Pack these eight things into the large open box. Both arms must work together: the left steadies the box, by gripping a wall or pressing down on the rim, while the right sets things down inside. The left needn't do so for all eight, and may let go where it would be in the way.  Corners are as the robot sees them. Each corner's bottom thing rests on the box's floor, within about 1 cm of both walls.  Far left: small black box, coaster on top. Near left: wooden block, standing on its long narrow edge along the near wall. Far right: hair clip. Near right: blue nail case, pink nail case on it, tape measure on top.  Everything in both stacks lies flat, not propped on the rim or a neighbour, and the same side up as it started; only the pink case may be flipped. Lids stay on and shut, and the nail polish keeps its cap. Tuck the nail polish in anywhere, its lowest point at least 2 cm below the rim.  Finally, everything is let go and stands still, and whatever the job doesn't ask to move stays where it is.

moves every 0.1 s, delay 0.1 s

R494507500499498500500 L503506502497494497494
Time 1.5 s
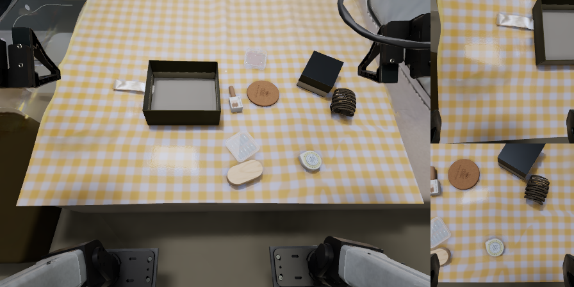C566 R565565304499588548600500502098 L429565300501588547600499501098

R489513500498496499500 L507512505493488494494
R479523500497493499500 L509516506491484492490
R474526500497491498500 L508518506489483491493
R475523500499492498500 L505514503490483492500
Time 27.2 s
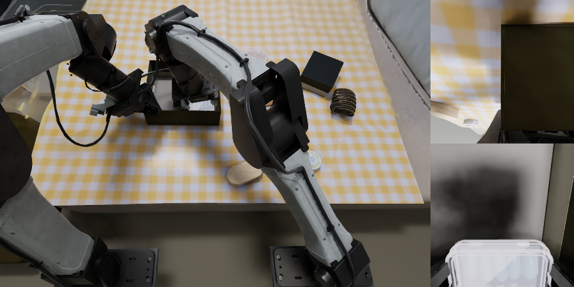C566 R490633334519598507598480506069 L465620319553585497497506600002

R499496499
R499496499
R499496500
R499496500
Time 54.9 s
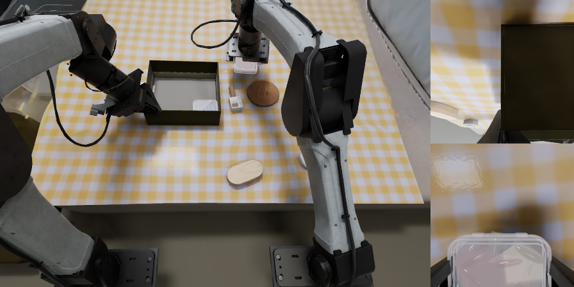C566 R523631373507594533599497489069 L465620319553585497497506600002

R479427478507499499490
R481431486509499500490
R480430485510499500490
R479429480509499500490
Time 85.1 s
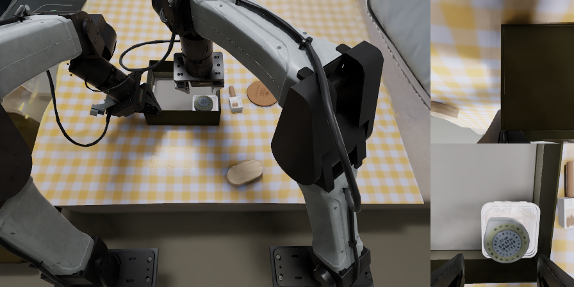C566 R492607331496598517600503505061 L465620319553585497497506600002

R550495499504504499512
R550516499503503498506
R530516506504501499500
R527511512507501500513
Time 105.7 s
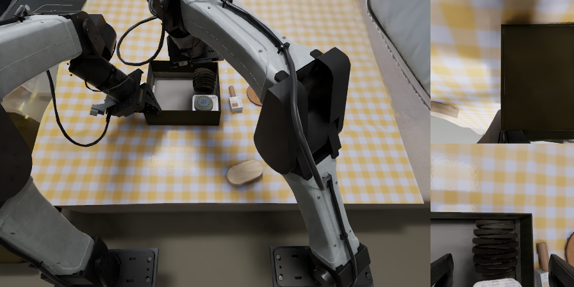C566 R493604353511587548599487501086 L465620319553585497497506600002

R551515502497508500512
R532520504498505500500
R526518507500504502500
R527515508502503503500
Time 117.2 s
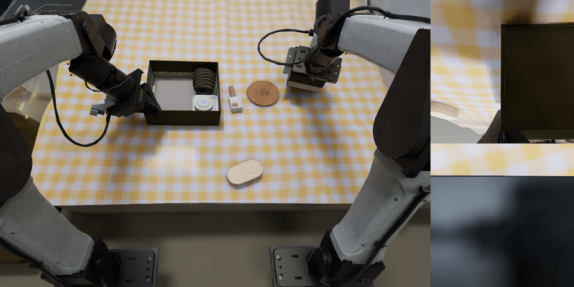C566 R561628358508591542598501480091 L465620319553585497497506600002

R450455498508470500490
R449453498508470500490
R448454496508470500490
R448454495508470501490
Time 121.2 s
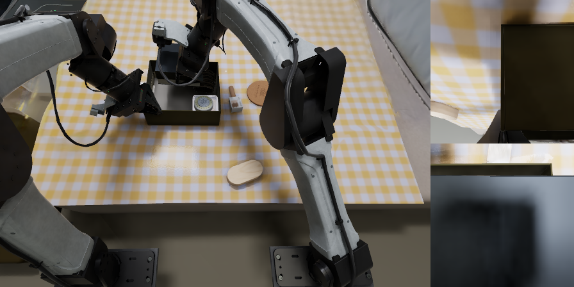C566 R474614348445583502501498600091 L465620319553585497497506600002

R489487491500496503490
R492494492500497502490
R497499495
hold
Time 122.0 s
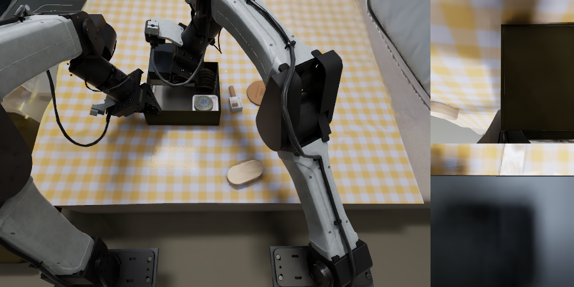C566 R471612345443582499497499600091 L465620319553585497497506600002

R502495502
R501494502
R500493502
R500494501
R500493502
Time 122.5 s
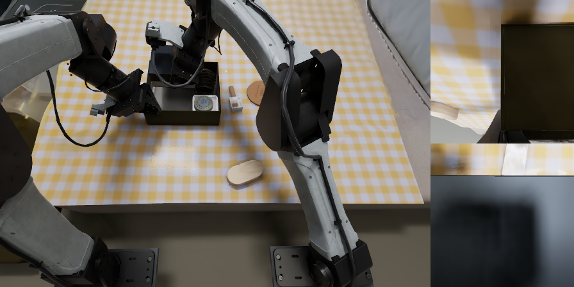C566 R471613345443582498497500600091 L465620319553585497497506600002

R500493502
R499491503
R499492503
R499493502
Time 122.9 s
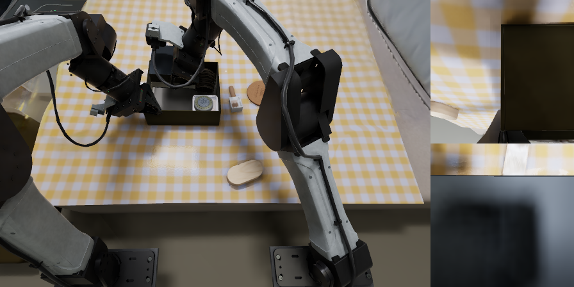C566 R471613345443582498497500600091 L465620319553585497497506600002

R499493502
R499495502
hold
R500503501
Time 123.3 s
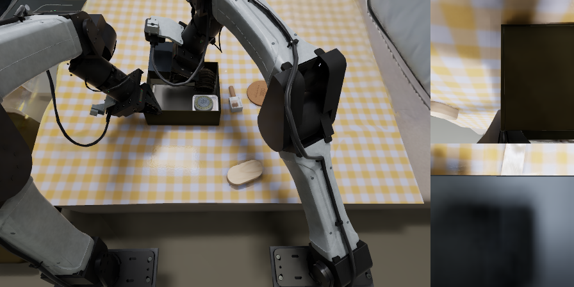C566 R471610345442582500497498600091 L465620319553585497497506600002

R500503501
R497513499497501498490
R493523497495501496490
R493527497494501496490
R492535494492501494490
R495541491490501493490
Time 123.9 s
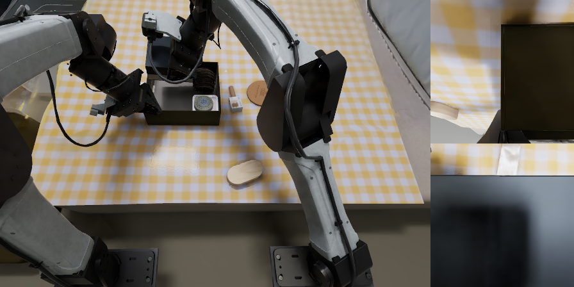C566 R469608346441580503497494600091 L465620319553585497497506600002

R498541491489501493490
R501535492490501494490
R502531494492501494490
R502531494492501495490
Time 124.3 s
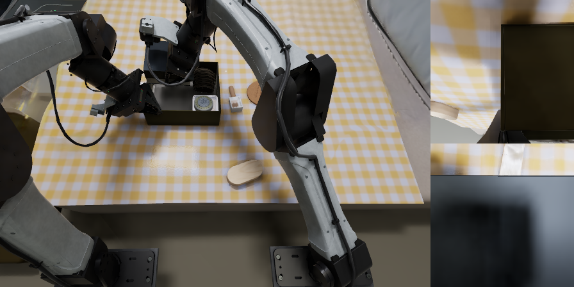C566 R468611346442581501496496600091 L465620319553585497497506600002

R502531494492501495490
R498529493493501495490
R495523493494501496490
R492515493496500497490
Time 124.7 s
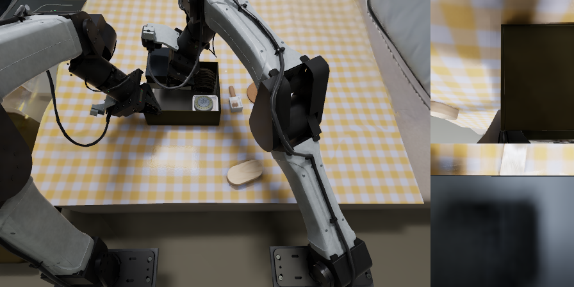C566 R468617345445583497497502600091 L465620319553585497497506600002

R491509495
R494511496
R497517495
R499521496
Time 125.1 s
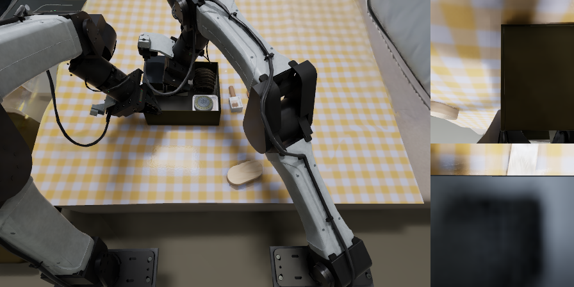C566 R466625342448585492497508600091 L465620319553585497497506600002

R497505501505501503490
R493488507509500506490
R492483508509500505490
R493485507508500505490
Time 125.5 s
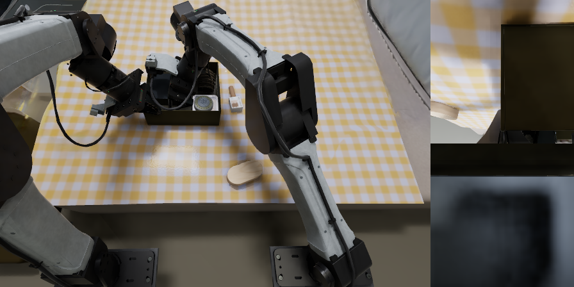C566 R467633341449585491498509600091 L465620319553585497497506600002

R494487504507500504490
R496489502505500503490
R496492501505500503490
R496495501504500502490
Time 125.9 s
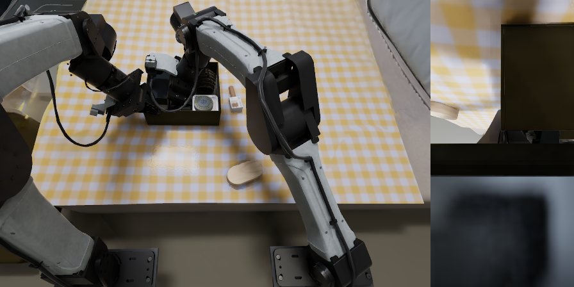C566 R467633341447585493498507600091 L465620319553585497497506600002

R496496501504499502490
R497496501504499502490
R497496500503499502490
R496496500503499502490
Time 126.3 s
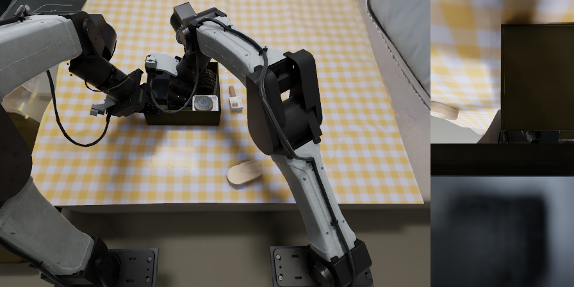C566 R467633341447585494498506600091 L465620319553585497497506600002

R496495500503499502490
R496495501503499502490
R497496500503499502490
R497496500503499502490
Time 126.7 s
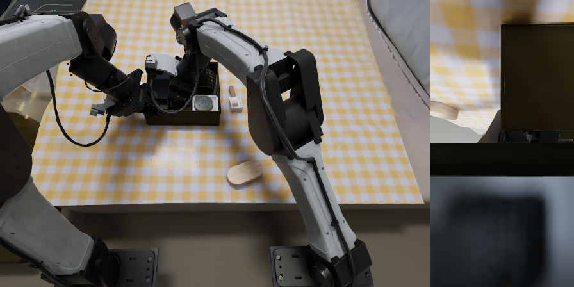C566 R467633341447584494498506600091 L465620319553585497497506600002

R497496501503499501490
R497496501
R497497501
R497497501
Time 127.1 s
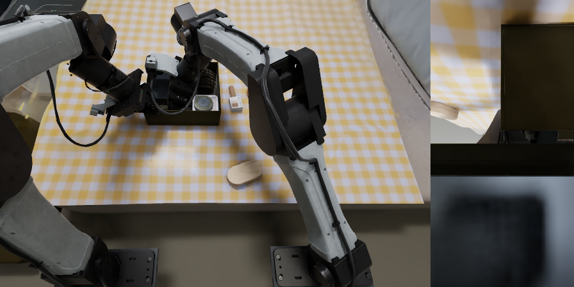C566 R467633341446584495498505600091 L465620319553585497497506600002

R497497501
R497497501
R497497501
R497497501
R499497500
R503498501
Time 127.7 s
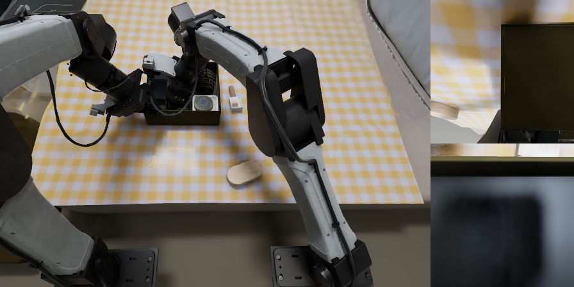C566 R465632341446584496497503600091 L465620319553585497497506600002

R503498501
R503498501499501500514
R503498501499501500508
R503498500499500500506
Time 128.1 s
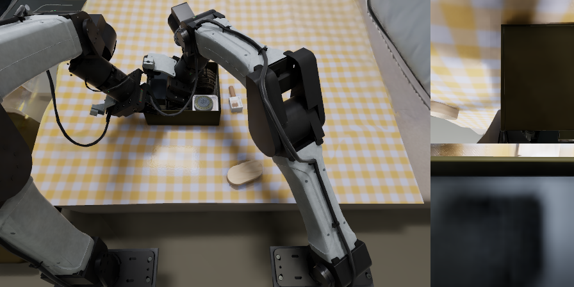C566 R465632341446584496497503600097 L465620319553585497497506600002

R502498500
R502498500
R502499500
R504495501 L500500500500500500523
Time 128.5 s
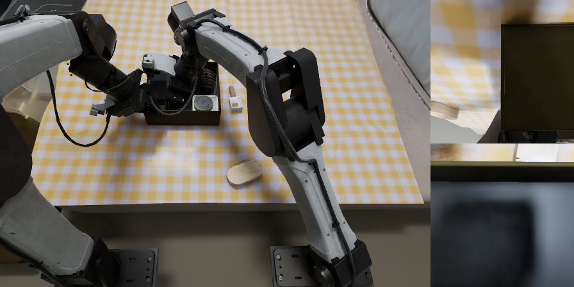C566 R465632342446584497497502600097 L465620319553585497497506600002

R505492502 L500500500500500500523
R505485502 L500500500500500500516
R505484500
R507484499497500499500 L498488501
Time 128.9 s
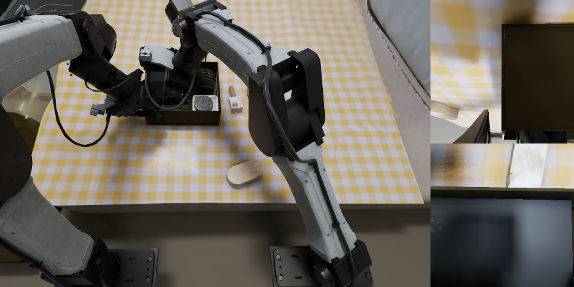C566 R464624343444583499496499600097 L465620319553585497497506600023

R509487498495501498500 L495477501
R510488497495501498500 L489465501501500500506
R511491498494501498500 L483457502502500500506
R512502496493501497500 L471462497504503504512
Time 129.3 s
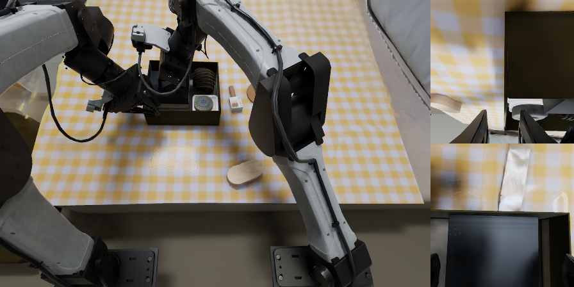C566 R464610344442581503497494600097 L464614319553584495498507600028

R511509496492500497500 L460469493506506509510
R510517494492500496500 L463478491506506510505
R509521492495501493460 L458481490508508513511
R510524488497502489460 L454480491510509515511
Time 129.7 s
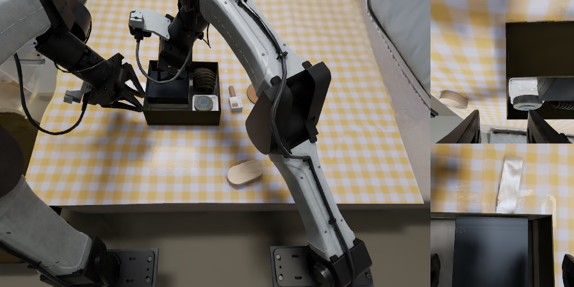C566 R465607344442582502497495600079 L455608317550587494501506600043

R509518487501503487471 L446479492512510516506
R504498498508503492491 L456482494510508514500
R499489497512502493460 L456482493510509515510
R500492493512503492460 L454483492510510516510
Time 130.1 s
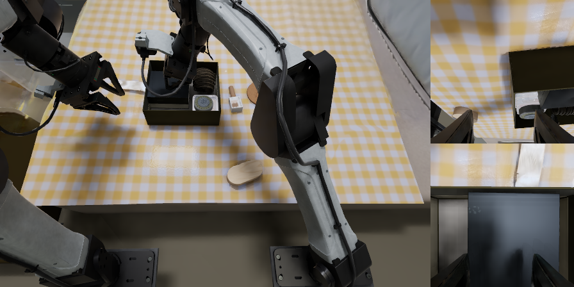C566 R468612339451587501497497600033 L444606315542591497507500600053

R504500489511504490467 L446481492511510517506
R503503494509504492487 L454481494510508515500
R503503495509505492500 L457481495509508515508
R504504495509505492500 L462483495509509515508
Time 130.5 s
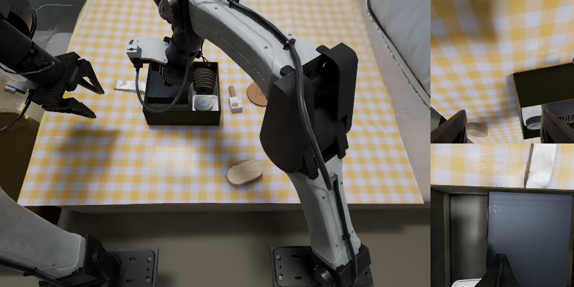C566 R468612334458591507496490599000 L433603313533594500514495599062

R506505490509505491500 L461483495509508514500
R504502491509505493500 L462483495508506514500
R503500497508505495500 L470484496507505512500
R504500499507505495500 L474484497507505511500
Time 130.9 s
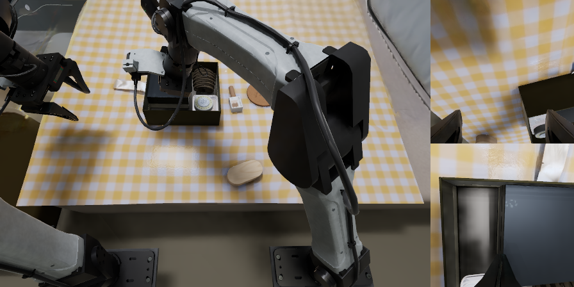C566 R469613329465593512496485599000 L426602312527596502519492598065

R505502498507505495500 L476484497507504510500
R506505494506505494500 L475484498507503510500
R504503493506504495500 L476484498506503511500
R503501495506504496500 L477484499506503511500
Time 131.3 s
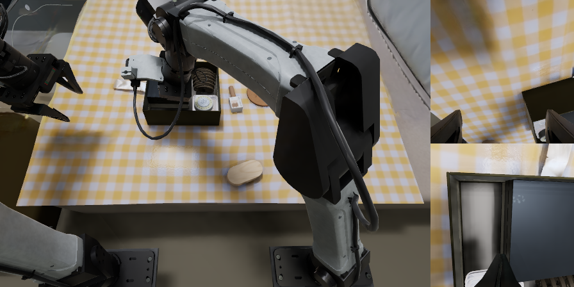C566 R470614327469594516496482598000 L422602311525597503523491597065

R504501498505504497500 L479485499506502510500
R504501498504504497500 L481486499506501509500
R504501497504504498500 L483486499505501508500
R504502497503504498500 L485486500505501508500
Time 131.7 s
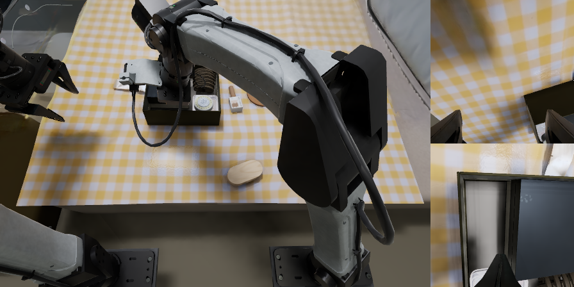C566 R470614326471594518496480598000 L421601311523597504524491597065

R503501498503503499500 L485487500505500508500
R502500501503503499500 L485487500505500508500
R503501501503503499500 L487488500505500506500
R503501501503503499500 L491491501504500505500
